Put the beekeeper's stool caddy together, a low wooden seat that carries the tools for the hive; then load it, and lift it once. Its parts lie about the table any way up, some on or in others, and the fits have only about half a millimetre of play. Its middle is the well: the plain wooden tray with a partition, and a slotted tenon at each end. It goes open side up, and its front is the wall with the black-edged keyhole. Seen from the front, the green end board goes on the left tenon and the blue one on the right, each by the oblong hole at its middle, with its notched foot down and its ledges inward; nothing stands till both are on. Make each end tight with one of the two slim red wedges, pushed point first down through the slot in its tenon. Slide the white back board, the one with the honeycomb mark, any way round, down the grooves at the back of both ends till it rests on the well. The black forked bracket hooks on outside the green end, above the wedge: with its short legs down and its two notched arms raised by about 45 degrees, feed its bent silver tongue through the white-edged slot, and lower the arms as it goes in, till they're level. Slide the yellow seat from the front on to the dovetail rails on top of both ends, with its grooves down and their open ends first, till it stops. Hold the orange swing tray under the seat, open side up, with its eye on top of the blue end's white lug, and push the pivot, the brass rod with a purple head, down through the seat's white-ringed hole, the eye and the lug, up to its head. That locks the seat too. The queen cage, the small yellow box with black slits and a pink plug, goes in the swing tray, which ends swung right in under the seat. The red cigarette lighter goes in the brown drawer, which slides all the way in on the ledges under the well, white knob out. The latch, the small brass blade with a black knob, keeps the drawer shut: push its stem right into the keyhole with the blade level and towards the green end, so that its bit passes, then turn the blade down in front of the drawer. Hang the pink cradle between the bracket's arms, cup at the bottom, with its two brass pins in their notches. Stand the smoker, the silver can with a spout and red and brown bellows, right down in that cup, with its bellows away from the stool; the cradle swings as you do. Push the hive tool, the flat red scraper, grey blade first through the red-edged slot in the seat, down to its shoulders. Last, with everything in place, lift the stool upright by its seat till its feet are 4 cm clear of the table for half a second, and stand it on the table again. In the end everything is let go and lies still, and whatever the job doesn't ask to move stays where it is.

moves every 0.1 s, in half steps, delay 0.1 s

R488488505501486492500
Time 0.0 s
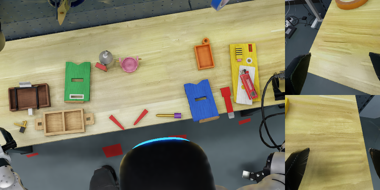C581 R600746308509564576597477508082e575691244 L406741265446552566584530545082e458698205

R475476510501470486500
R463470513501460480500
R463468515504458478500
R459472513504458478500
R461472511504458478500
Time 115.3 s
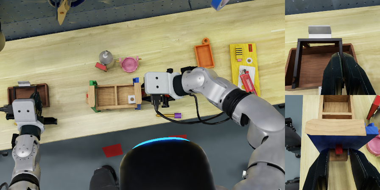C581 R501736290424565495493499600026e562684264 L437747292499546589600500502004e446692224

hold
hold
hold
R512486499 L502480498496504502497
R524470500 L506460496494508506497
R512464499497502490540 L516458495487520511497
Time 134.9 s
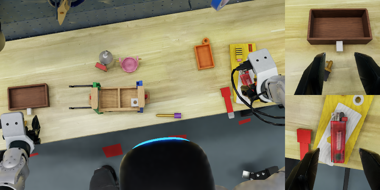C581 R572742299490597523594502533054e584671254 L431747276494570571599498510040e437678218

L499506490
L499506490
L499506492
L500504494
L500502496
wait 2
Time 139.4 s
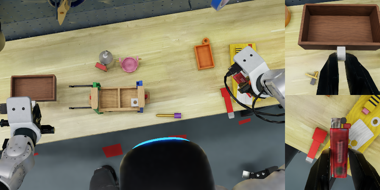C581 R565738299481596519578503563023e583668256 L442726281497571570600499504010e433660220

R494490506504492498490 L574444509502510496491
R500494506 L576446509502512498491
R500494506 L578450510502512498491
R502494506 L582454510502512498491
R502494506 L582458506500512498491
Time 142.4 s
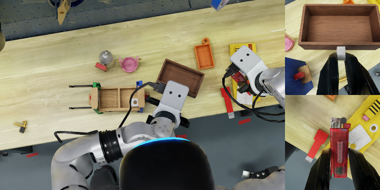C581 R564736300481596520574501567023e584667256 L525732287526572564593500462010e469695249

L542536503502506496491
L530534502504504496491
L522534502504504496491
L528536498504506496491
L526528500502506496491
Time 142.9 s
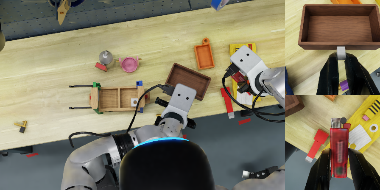C581 R564736300481596520574501567023e584667256 L530744288527572564592500461010e475698248

L524518500502504494491
L520512499502504494491
L520508497502504494491
L522508496502504494491
L524506496502504494491
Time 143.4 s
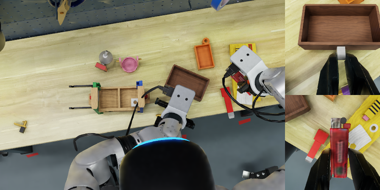C581 R564736300481596520574501567023e584667256 L530750288528572563592500460010e478699246

L524506496504504496491
L522506498504504496491
L522500496502504494491
L522494498502504494491
L522490496502506494491
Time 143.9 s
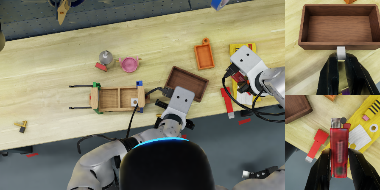C581 R564736300481596520574501567023e584667256 L530753288527572564592500461010e479699245

L522490496502506496491
L522490496502506496491
L522490496502504496491
L518490497
L512494499
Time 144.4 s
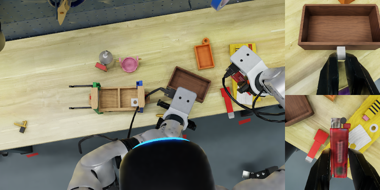C581 R564736300481596520574501567023e584667256 L532753288529571564591499460010e480699245

L506496498
L504496500
hold
hold
hold
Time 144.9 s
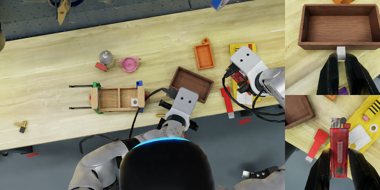C581 R564736300481596520574501567023e584667256 L533752288530571564591498459010e480699245

L500506500500502500491
L500512500500504500491
L500512500
L498510500
L498510500
L498508500
L498506498
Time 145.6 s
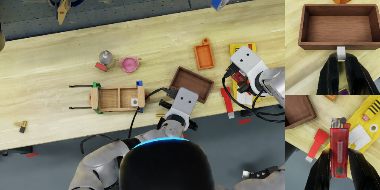C581 R564736300481596520574501567023e584667256 L533753288531570564590498457010e481699245

L498504498
L498504498
L498504498
L498504498
L498504498
L498504498
L498502498
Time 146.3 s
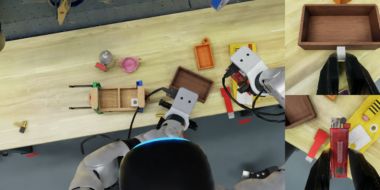C581 R564736300481596520574501567023e584667256 L533754288531570564590498457010e481699245

L498502498
L498502498
L498502498
L498502498
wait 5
L498502500500500500520
L498502500500500500520
L498500500502500500515
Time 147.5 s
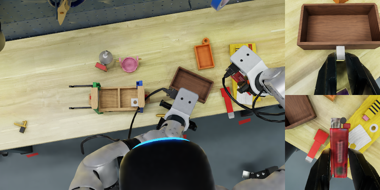C581 R564736300481596520574501567023e584667256 L534754287532571563590498457026e481699245

L496500502
L496500504
L496502504
L496502502
L498500502
hold
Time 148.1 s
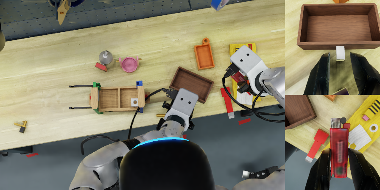C581 R564736300481596520574501567023e583667256 L533754288532570564590498457028e481699245

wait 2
R470506500500488500490 L495484492
R440512500502478500490 L491468481500502498500
R436514497502474498490 L500462478500504494500
R434516495500474496490 L510440475501510490511
R430516497502472496490 L502424476501514492511
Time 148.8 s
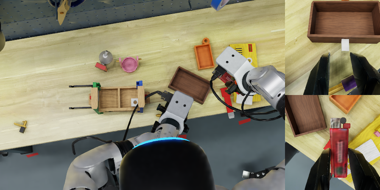C581 R554738300478596519565500576023e580669259 L529750284531571564590500456032e474699245

R424518497502470498490 L496416476501518492506
R438516496502474496490 L496420476501522490505
R448514496500478496490 L494434475501522490500
R458512497500482496490 L493444479501520492500
R466512498500486498490 L499452484503516492500
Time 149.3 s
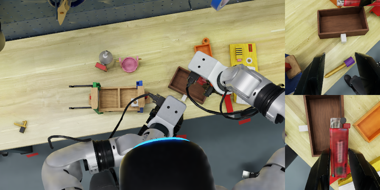C581 R540740299476596516551499586023e575672263 L523738279539571558583500444042e462695246

R472510498502488498490 L503458488503514492500
R480506499502490500490 L505468492503510492500
R482508499502492500490 L510476499501506492500
R484512499500494500490 L514482503501504492500
R482514499500494500490 L512484505502502494500
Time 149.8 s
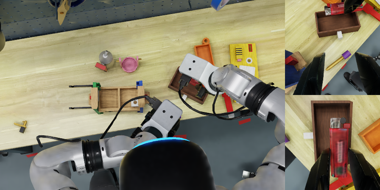C581 R536742299476596515547498588023e572674265 L521735276543571556580499439042e458693246

R484514499500492500490 L512484507502500494500
R484514499500492500490 L510484507502500494500
R484512499502492500490 L508488507
R488506499 L506492502
R492502499 L504494502
